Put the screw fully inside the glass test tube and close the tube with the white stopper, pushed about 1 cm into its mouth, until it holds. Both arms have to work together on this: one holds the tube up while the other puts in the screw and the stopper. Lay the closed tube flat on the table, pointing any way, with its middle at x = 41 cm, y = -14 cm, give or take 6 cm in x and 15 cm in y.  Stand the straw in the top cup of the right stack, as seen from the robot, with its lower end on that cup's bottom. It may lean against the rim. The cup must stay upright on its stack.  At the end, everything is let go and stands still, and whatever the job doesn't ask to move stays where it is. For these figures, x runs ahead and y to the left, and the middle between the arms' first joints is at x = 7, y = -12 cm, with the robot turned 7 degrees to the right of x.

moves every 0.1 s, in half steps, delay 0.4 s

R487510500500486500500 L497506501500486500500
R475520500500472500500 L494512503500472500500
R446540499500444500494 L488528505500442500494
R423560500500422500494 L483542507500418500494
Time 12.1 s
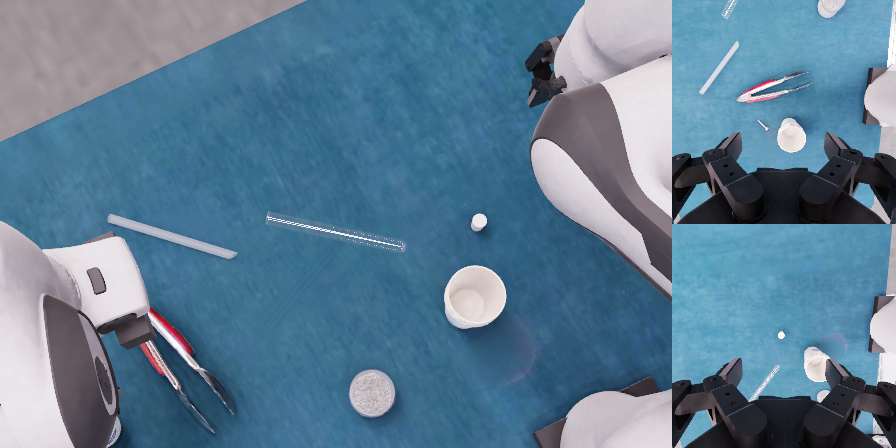C574 R556705329500600501537500407085e601620220 L440706277500600497539497408085e486619170

R403582499498402499491 L479556509500396500491
R394594500498390499495 L477566508500382500495
R391600501496382498491 L477568508499376497492
R392600504497378496495 L477570508499372497495
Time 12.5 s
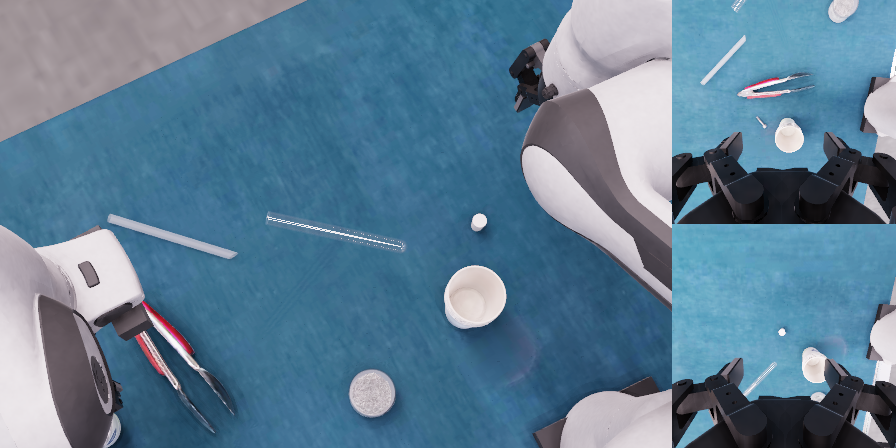C574 R548709329500600501561501421078e601618225 L438708277501600498563498422078e487618173

R393600507499378497492 L475568509499372497492
R392598508499376497495 L475568509499372497495
R390594512499376497490 L477568510497372496492
R388594516500376496495 L477568508497370496495
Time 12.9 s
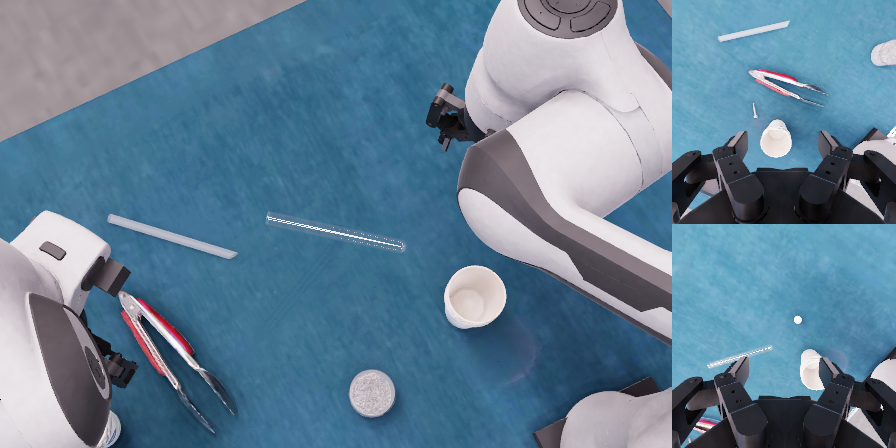C574 R534720328499600501592501461068e599615236 L434715279502600499594498465070e490617179

R385594516500378496491 L477566508496370495492
R383596515500378496495 L477566508496370495495
R383598515499378497491 L475566509496372495492
R382600515499376497495 L477568510497372494495
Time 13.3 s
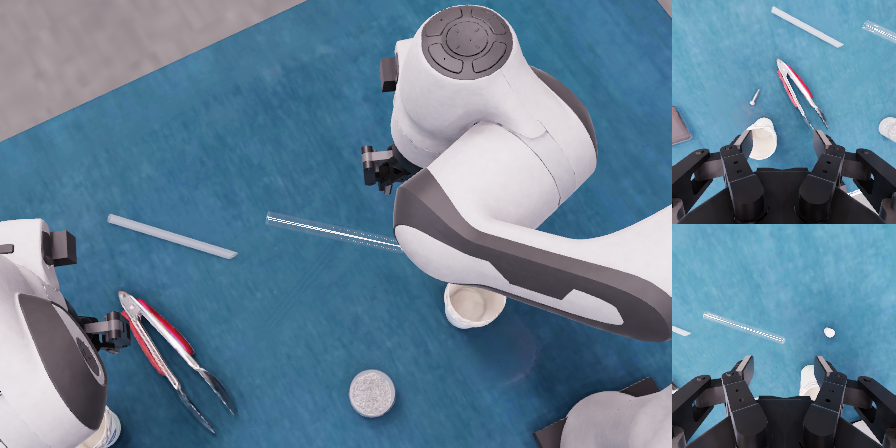C574 R516734327499600501595501531058e588612253 L430724281503600501593496536059e490614190

R388606516498386499493 L477568510497372494492
R391610513498394499500 L477568510495370493495
R422604511498428499500 L477568508495370493492
R451596508498458499500 L477568510496370491495
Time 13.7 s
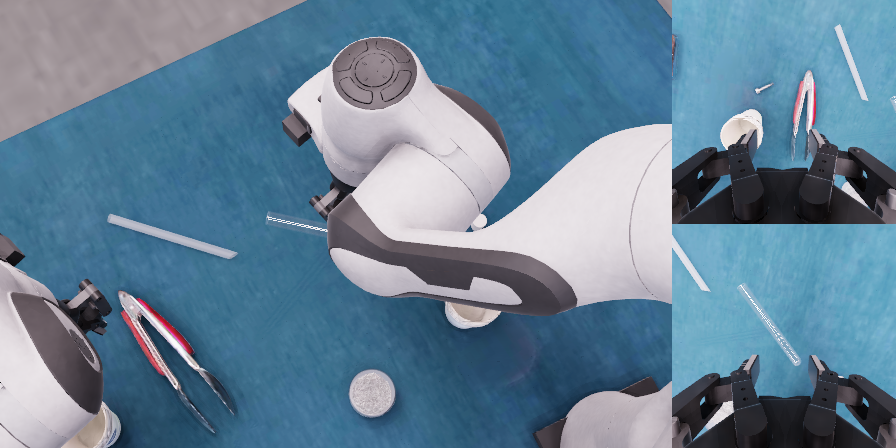C574 R500746327500600501559499581048e573614265 L426733282504600502553496585050e487613199

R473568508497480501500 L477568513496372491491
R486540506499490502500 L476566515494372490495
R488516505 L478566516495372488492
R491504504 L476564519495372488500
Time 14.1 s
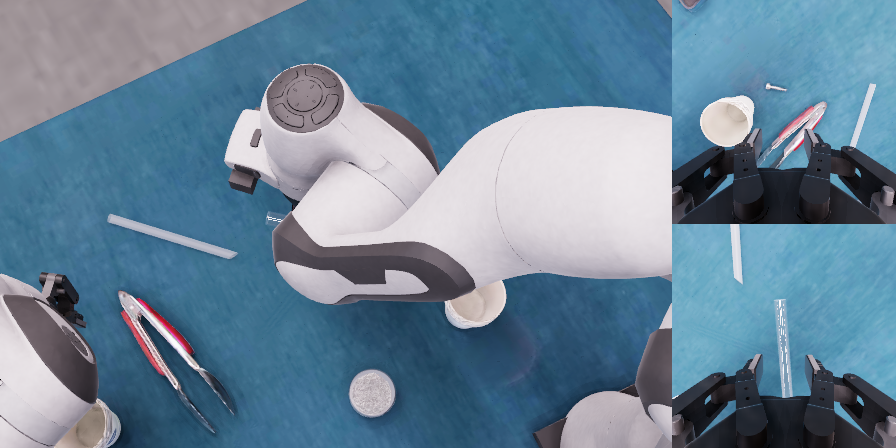C574 R490758328501600501527499596044e561618273 L422740283505600503499497600041e483612206

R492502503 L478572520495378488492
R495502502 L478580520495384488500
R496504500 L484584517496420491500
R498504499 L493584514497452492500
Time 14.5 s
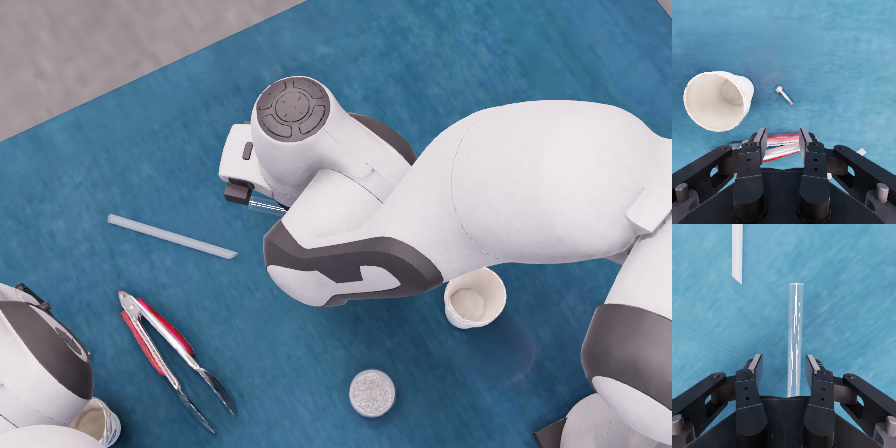C574 R489763329501600500524499597044e556621276 L418750284506600505433501574031e472612214

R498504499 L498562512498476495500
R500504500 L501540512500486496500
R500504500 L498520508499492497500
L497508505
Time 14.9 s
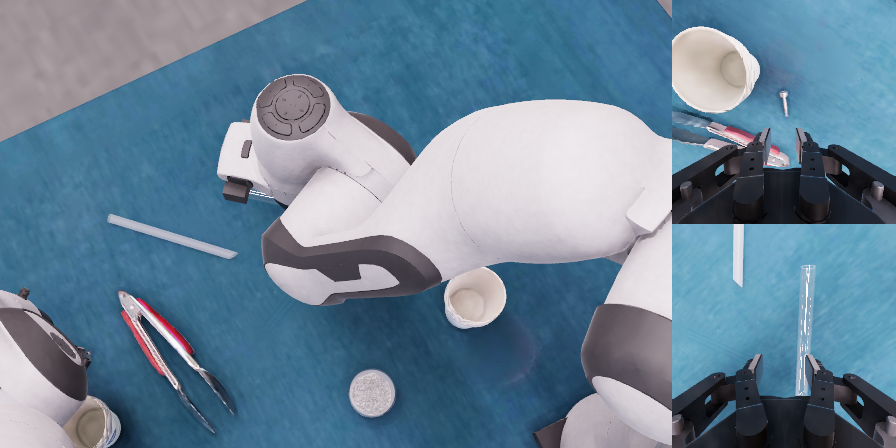C574 R489763329500600500523500597044e556621276 L415759285507600506410504544027e463613219

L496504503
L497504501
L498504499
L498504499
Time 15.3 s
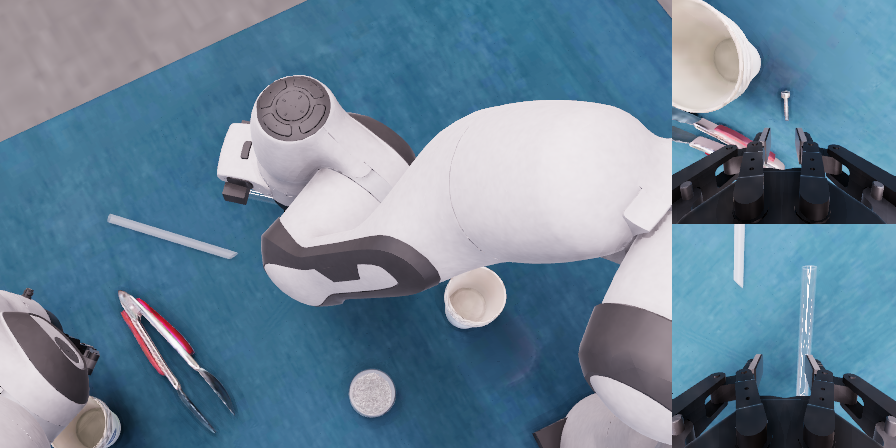C574 R489763329500600500523500597044e555621276 L416763286509599506409505540027e456615221

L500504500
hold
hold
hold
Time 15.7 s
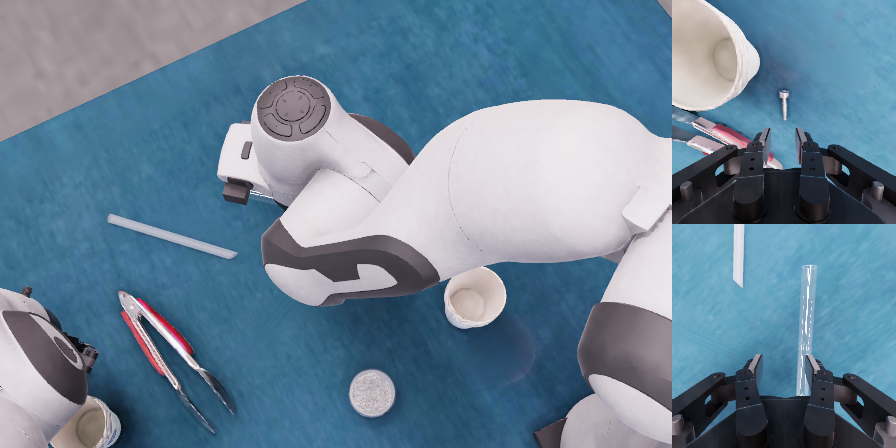C574 R489763329500600500523500597044e555621276 L415763286508599506408505539027e455615222

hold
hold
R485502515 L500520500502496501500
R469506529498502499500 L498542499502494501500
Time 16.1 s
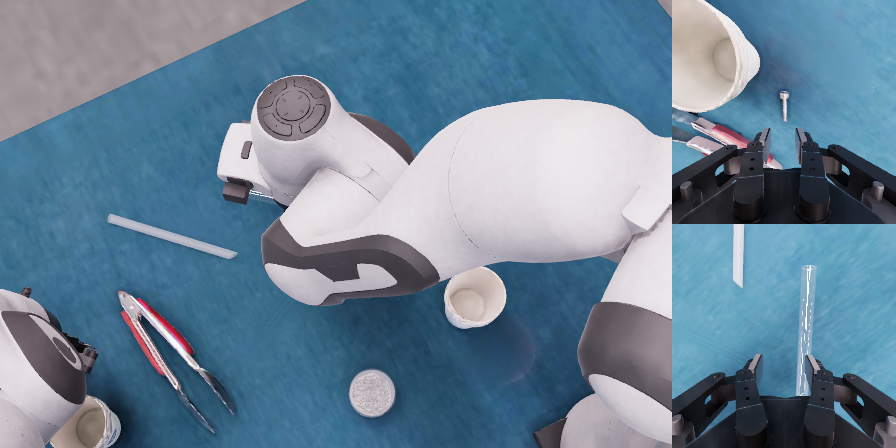C574 R488763329500600500523500597044e555621277 L415764286509599506408506539027e454615222

R447510549 L501564498500494500500
R434516560 L505578496499494497500
R443528553 L506568497
R456538540497502494500 L507550499e472524544
R474546523497500494500 L504532505e496514538
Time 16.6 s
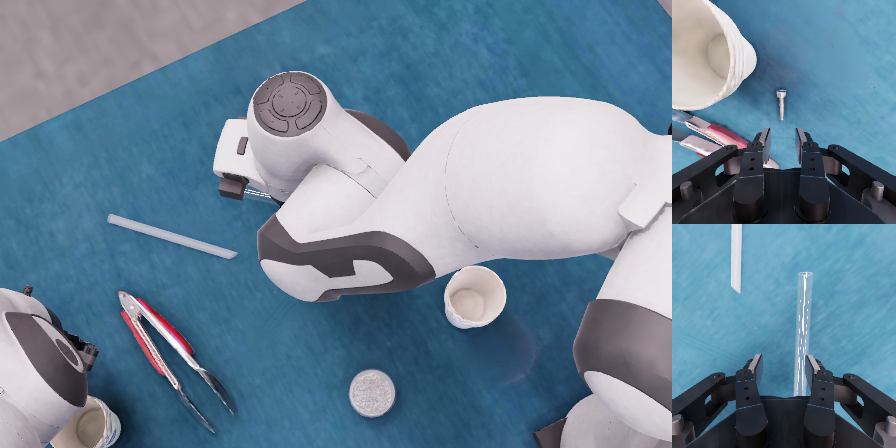C574 R484763333498600501524499597044e553624279 L415768286507600507407504537027e449617224

R489548508497500494500 L503516508
R496546503 L503508508
R499544502 L498508504
R498534504 L494506499
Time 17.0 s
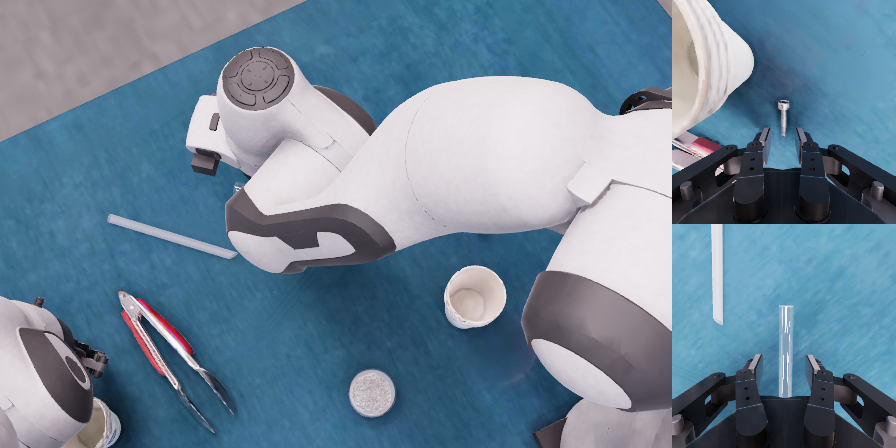C574 R478767339498600501524499597044e548628283 L415776285509599506406506535027e443620228

R498528504 L495506497e517502520
R497520505 L496504498e520500522
R495514504
R496512503
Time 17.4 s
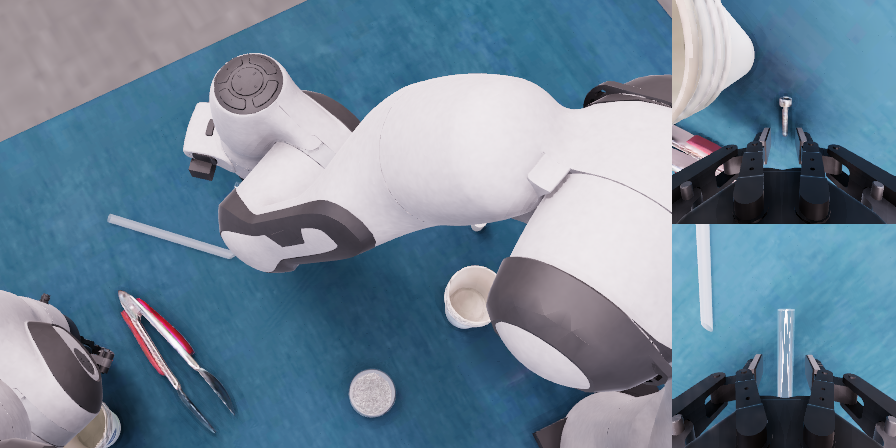C574 R478774339501600499524500597044e544632286 L416777286508599506406506534027e444621231

R496512503
R498508504 L504500502
R498506504 L504498502e513498509
R498502504 L504498502e512498507
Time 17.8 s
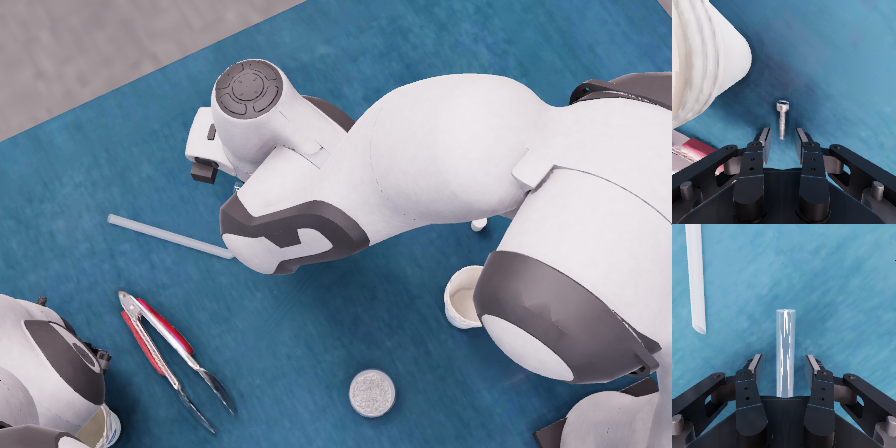C574 R478776339501600499524500597044e542633287 L415778286508599506406506534027e445621233

R498502504 L504498502
L504498502
hold
hold
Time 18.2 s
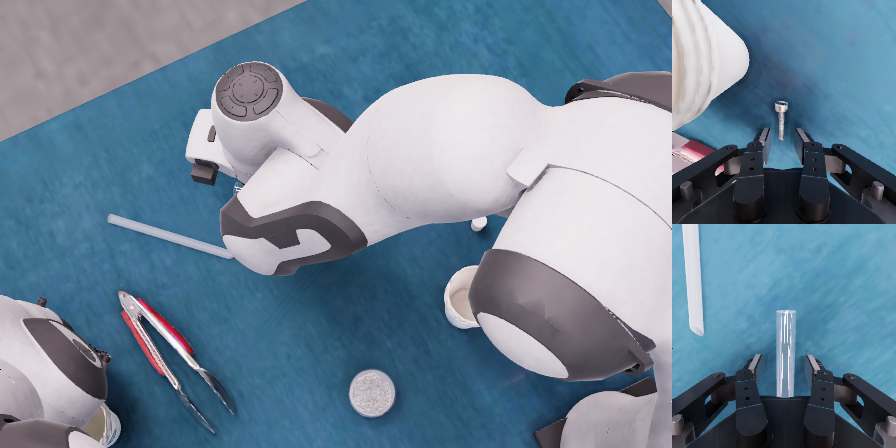C574 R478777339501600499524500597044e542634287 L415778286508599507407505535027e446621233

hold
hold
hold
hold
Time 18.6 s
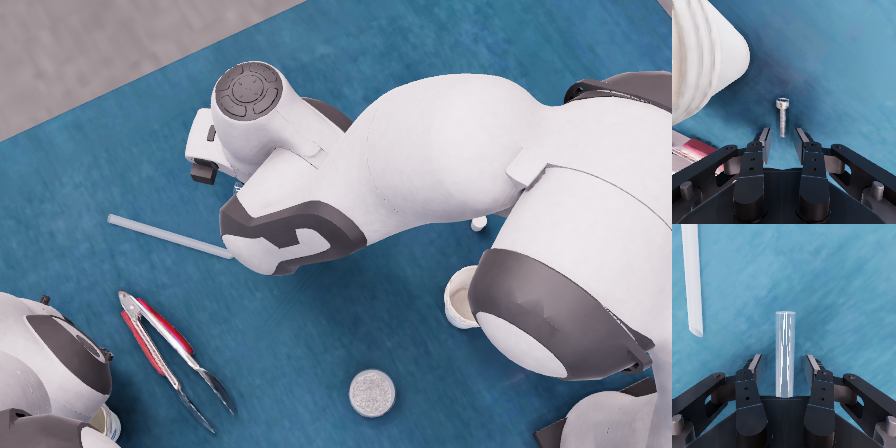C574 R477777339500600500524500597044e542634287 L416778287508599507407505536027e447621234

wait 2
R500498500500502500460 L499498497500500500473
R500498500500502500460 L499498497500500500473
R500498500500500500460 L499500497500500500476
R500500500500500500470 L505500496498500499485
R501500498500500500479 L505500496500500500494
R501500498500500500481 L505500496500500500495
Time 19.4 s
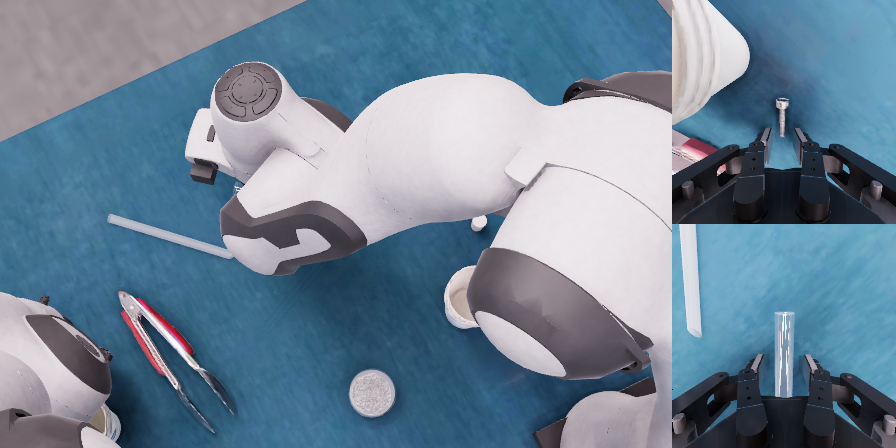C574 R477777339501600500524500597030e542634288 L415778287508599507407505536015e447621234

R501500498500500500481 L505500496500500500495
R501500498500500500481 L505500496
L505500496
L505500496
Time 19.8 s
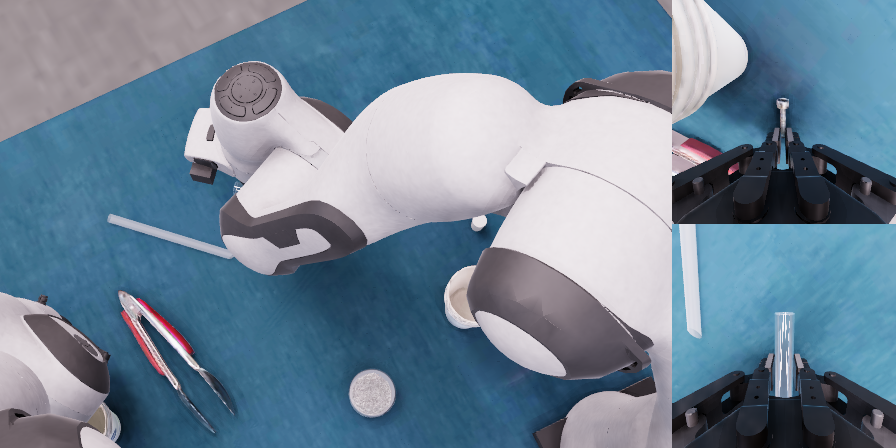C574 R477777339500600500524500597019e542634288 L415778287508599507407505536005e447621234

L505500496
L504500497
R503478499
R503456499
R503410499500504500490
R505368498497508501490
R515354492490538502490
R526354489485568503490 Le511500510
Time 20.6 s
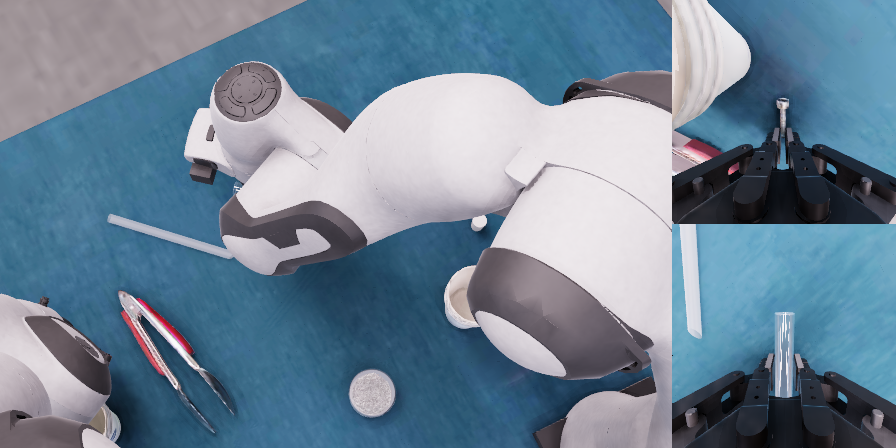C574 R477777339500600500524500597019e543633287 L416778286508599507407505536005e447621234

R533388484478594504490 L497484501e523492499
R538426479473608504490 L497468501
R542456477470614502490 L499434502500502500495
R542470477466618500490 L497402501501504498495
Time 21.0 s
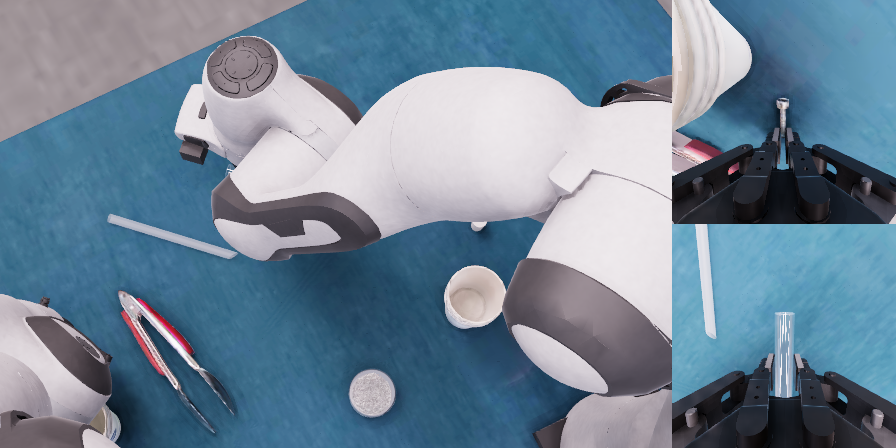C574 R476761341498600499539501592019e549628283 L416778286508599507407505535005e448621234

R537472477463618497490 L521378502501520494495
R534468477463618494490 L548368503502534492495
R531462476462618491490 L581378504505552487495
R528458476460616490490 L603396507507564483495
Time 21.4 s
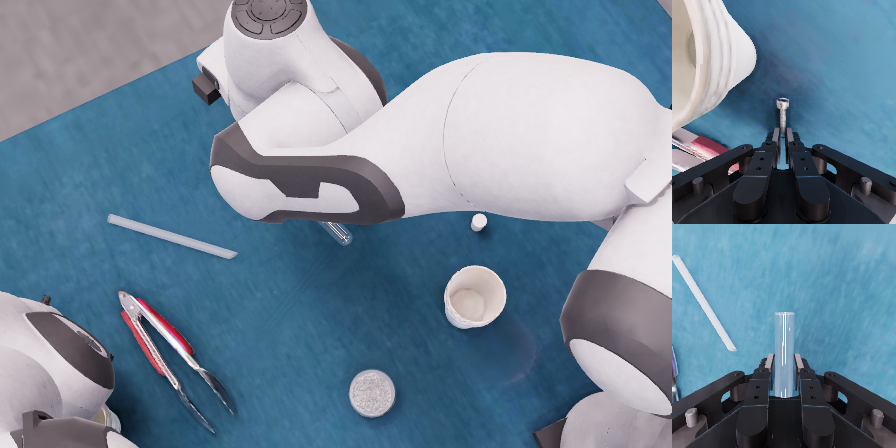C574 R480752341492599489586513549019e555623280 L417772287510599506408507538005e454618229

R529456475457616487490 L618412508510572481495
R528456476456614486490 L622424512514574478495
R526456476455614483490 L623428515517574477495
R524456476453612482490 L622430517519574476495
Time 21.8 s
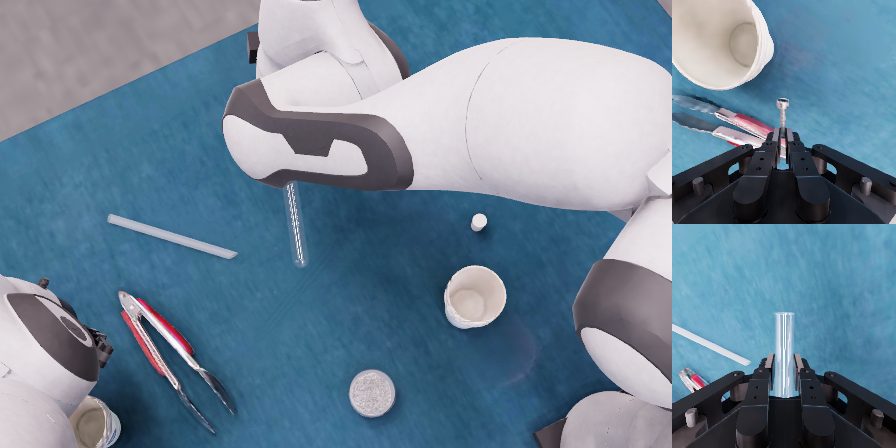C574 R485749341487597479599511488019e558622280 L430756288520598504421514560005e463613218

R522456475450610478490 L620428518523572474495
R522456475449608477490 L619428519526572473495
R521454477446608474490 L617426523530570473495
R517452480445606471490 L616424525532568474495
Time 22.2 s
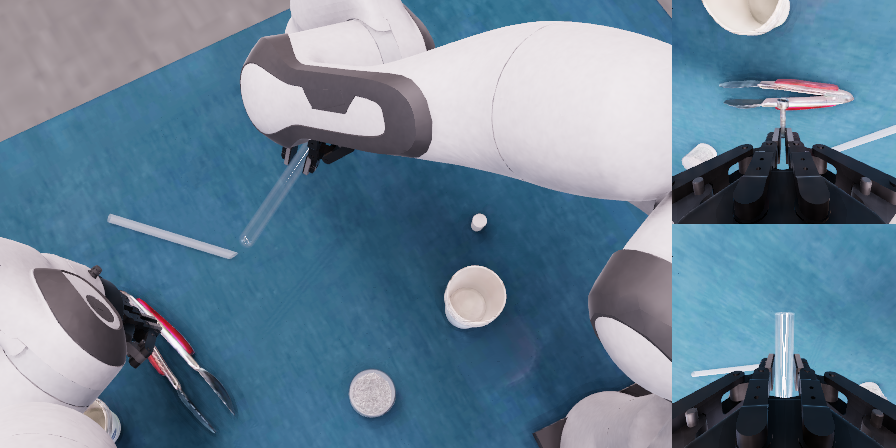C574 R489746340481593470575494434019e560621280 L450747290534594500452517586005e470611209

R516452482442604469490 L617424527535568473495
R513450484443602467490 L617424527535566471495
R510450485440600464490 L617426527538566470495
R510450485438600463490 L616428529541564470495
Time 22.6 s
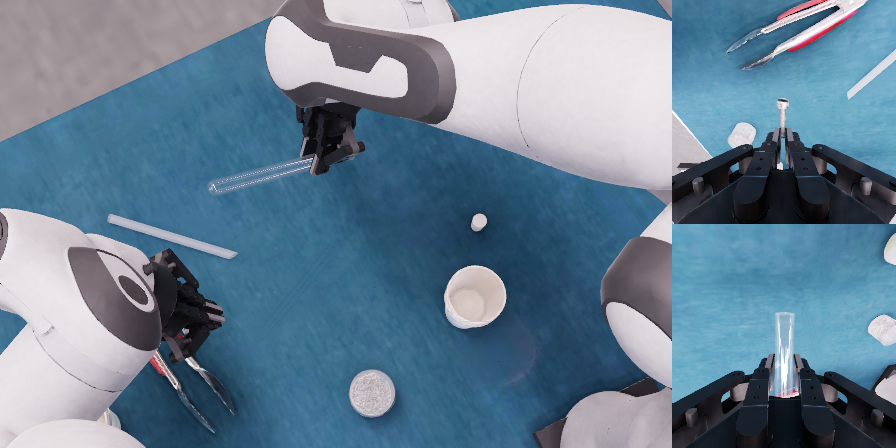C574 R493744340476589461532470410019e562620281 L467739292546589498484510598005e473611204

R509450487437596460490 L616428529543562470495
R509452487436594458490 L616428529544560469495
R507454490438586458490 L616428529546558468495
R503456490440580459490 L616428529548556469495
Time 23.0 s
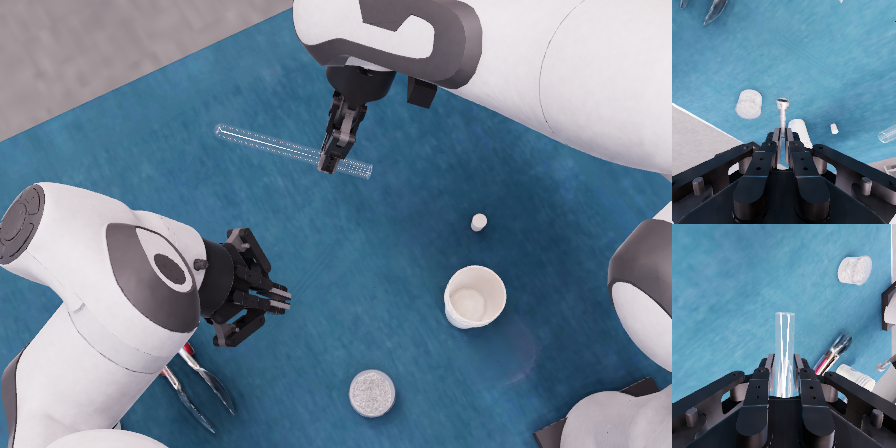C574 R497739339470582451469443424019e564620282 L490728295561579496523488597005e474611201

R497462492451562469490 L602440547550552470495
R494468495459546479490 L589452563550548470495
R489474494473528490490 L544482575534534479495
R485478494483514498490 L501512584518520487495
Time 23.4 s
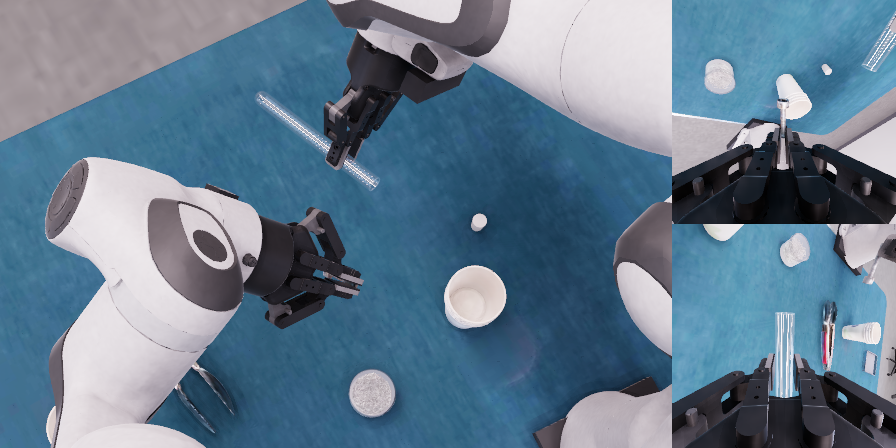C574 R501735338465575444428440464019e566620283 L509718297572569493545460580005e474611201

R482480495489506503490 L479526575505510494495
R482480495492502507490 L473526565
R482480495492500507490 L473520551
R482480495494500508490 L476512542
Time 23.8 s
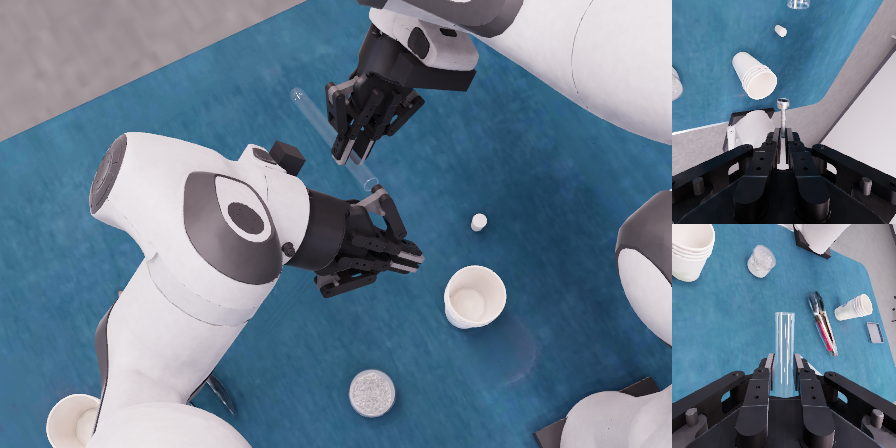C574 R502734338463573442419445482019e566620284 L518714303577563493553443563005e474611205

R486484497495500506490 L477506535
R491490500 L476504533
R496496500 L474504532
L473506531
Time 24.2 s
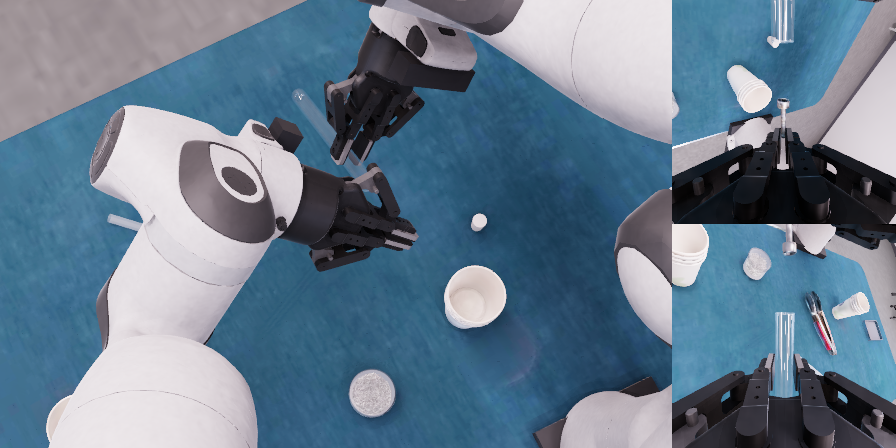C574 R501733337462571440419443485019e566620284 L516718309578562492553441561005e473612214

L473508531
L473510531
L475510525
L477508522
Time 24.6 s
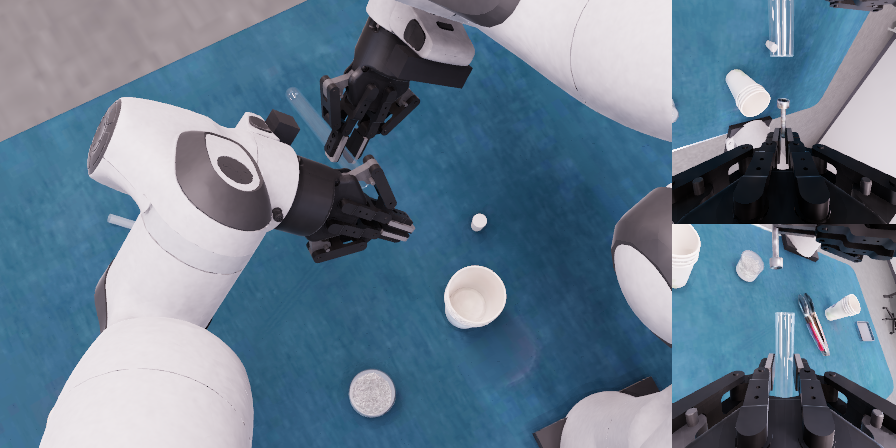C574 R500732337461569440420442486019e565621284 L515718311578562493552441561005e472612216

L479506518
L479504518
L480502517
L481504515
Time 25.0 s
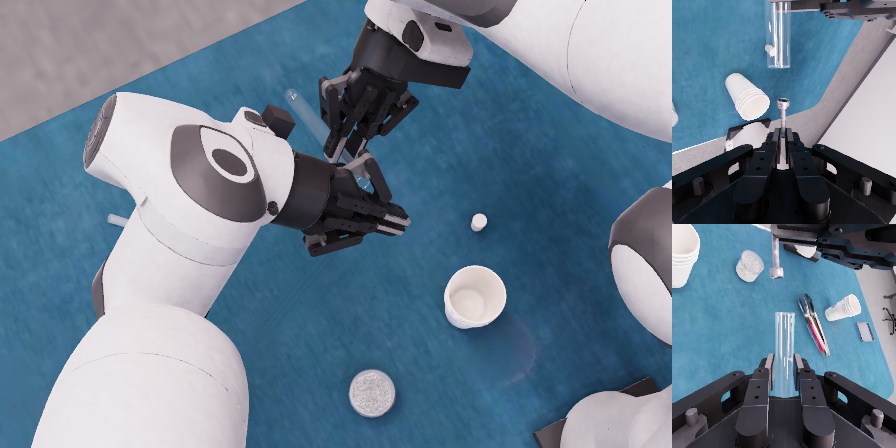C574 R500732337461569439420442486019e565621284 L515719313579561493552441561005e472612218

L486504509
L493504505
hold
hold
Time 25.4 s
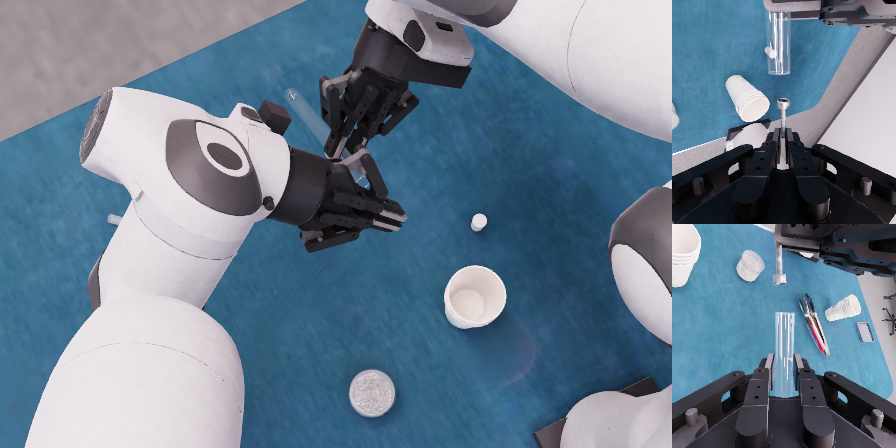C574 R500732337461569439420442485019e565621284 L513719315579561492552441562005e472613220

L502498496
L502498496
L502498496
L502498496
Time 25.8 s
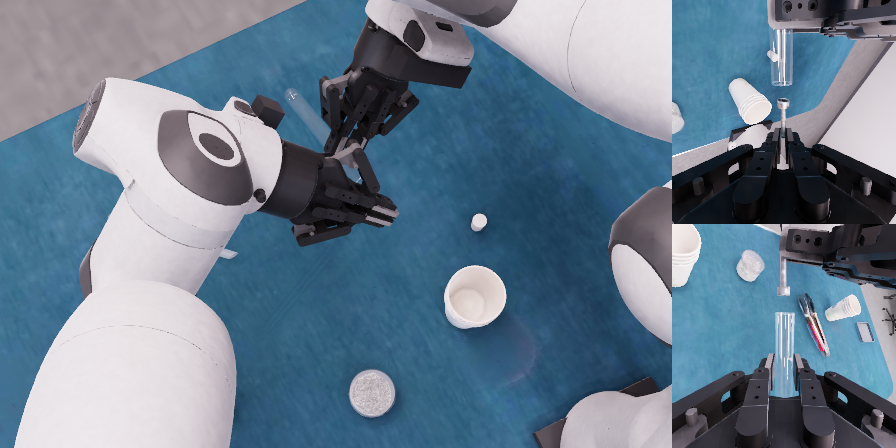C574 R500732337461569439420442485019e565621284 L512719315578562491553441562005e471613221

L502498496
L502498496
L502498496
L502498496
L497500501
L493502505
L491504509
L489504512
L488506514
L487506516
L489508517
L490508515
L490510515
L490510515
L489510517
L491510518
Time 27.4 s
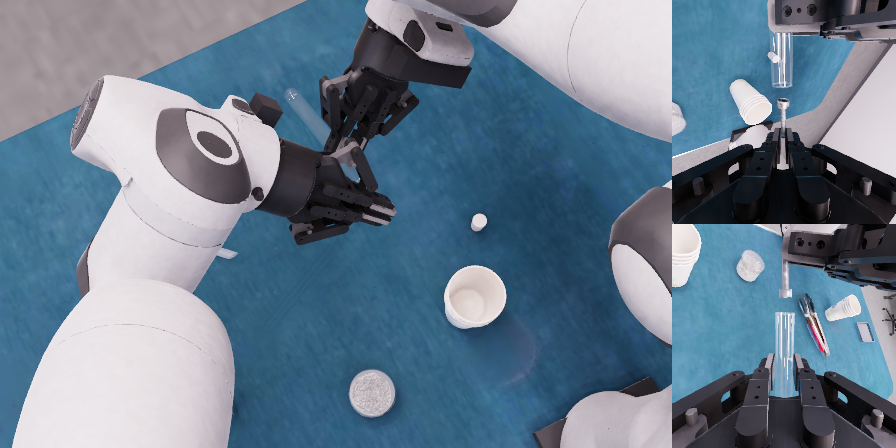C574 R500732337461569439420442485019e565621284 L511719316578562491553442561005e471613222

L491510518
L491512518
L489512517
L488512519
L487512520
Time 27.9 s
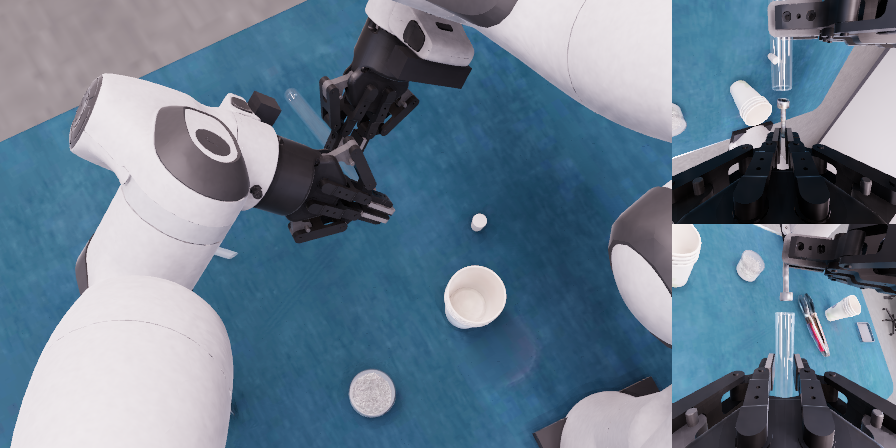C574 R500732337461569439420442485019e565621284 L511720316578562492553442561005e471613222

L487512520
L486514522
L485516524
L483518527
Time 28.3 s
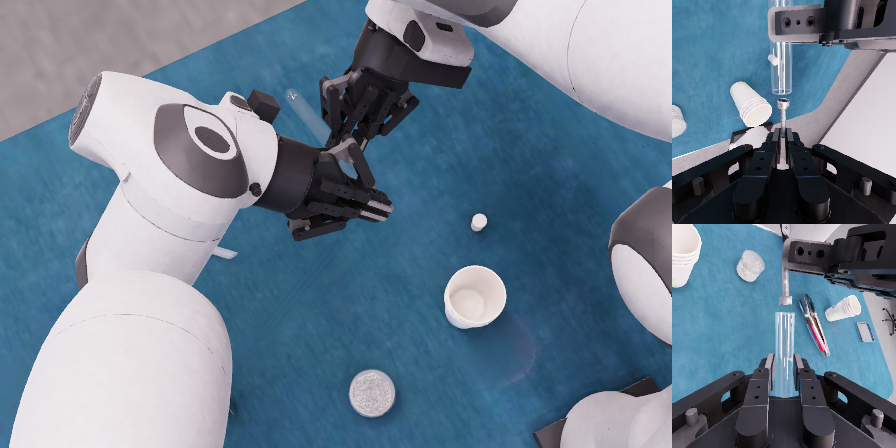C574 R500732337461569439420442485019e565621284 L510720317578562492553442562005e471614223

L482518529
L485518528
L486516527
L489514521
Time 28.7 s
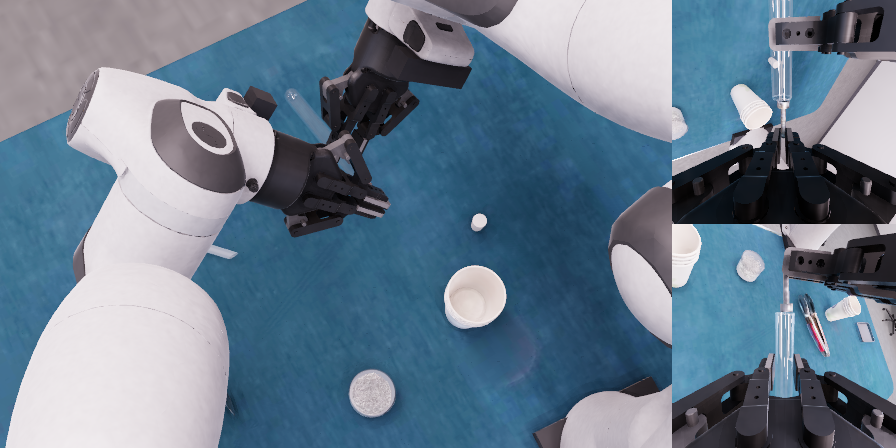C574 R500732337461569439420442485019e565621284 L509721319578562492553442562005e470614225

L490512515
L491510513
L492508511
L493508510
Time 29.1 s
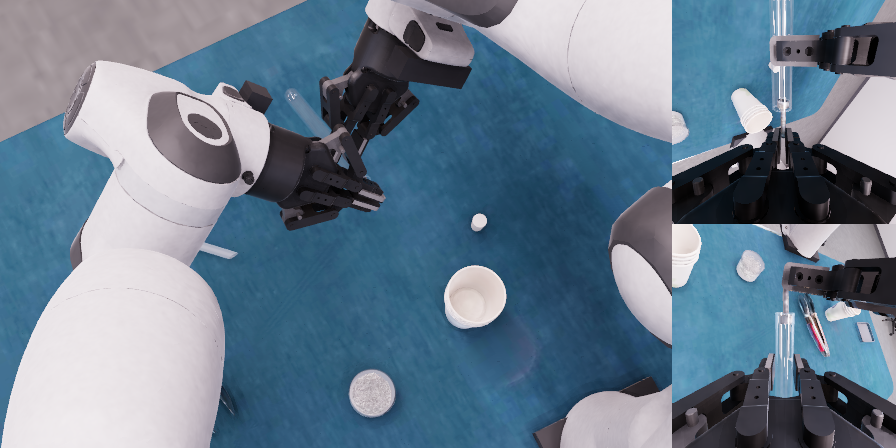C574 R500732337461569439420442485019e565621284 L508722321578562492553442562005e470615227

L495506506
L498504504
hold
hold
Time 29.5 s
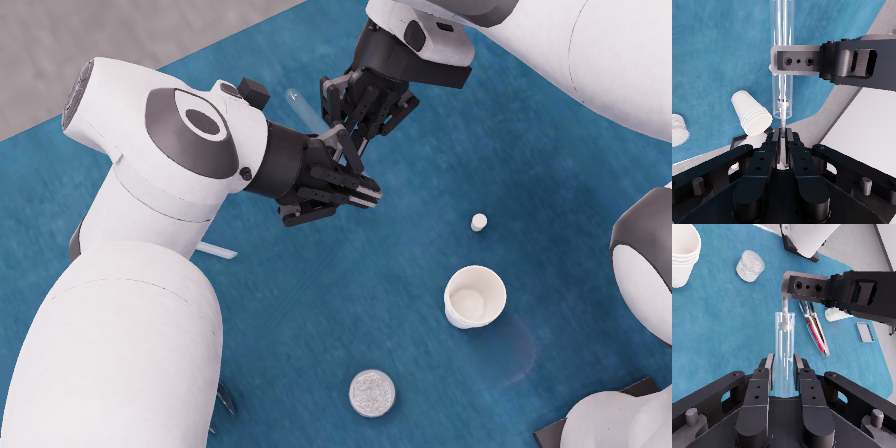C574 R500732337461569439420442486019e565621284 L507723322578562492553442562005e470615229

L501496498
L501496498
hold
hold
